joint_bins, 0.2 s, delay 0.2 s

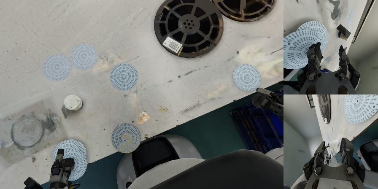R joints -139 -76 150 -109 31 6 69, 175 -459 115, 83 37 -42, -42 -9 -90, 48. L joints 119 16 -48 -134 -62 -38 38, 247 327 76, 77 -20 -61, 59 -13 79, 54. Camera 233 4 859, 15 -6 -99, -39 -92 0

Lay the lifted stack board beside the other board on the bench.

130 131 116 118 128 132 124 102 135 97 137 153 190 107 159 73
